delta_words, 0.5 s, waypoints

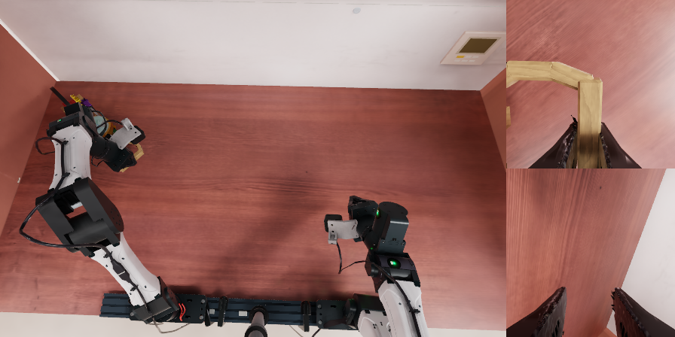R 268 801 220, -6 67 74, -20 -74 65, 37. L -371 832 367, 24 96 14, 74 -9 -66, 13. Camera 934, -1 93 38, 100 1 0

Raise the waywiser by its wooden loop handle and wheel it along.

R tipaway 0 open 1 L right 4 down 7 near 3 tipaway 2 cw 1 tipleft 1 close 13
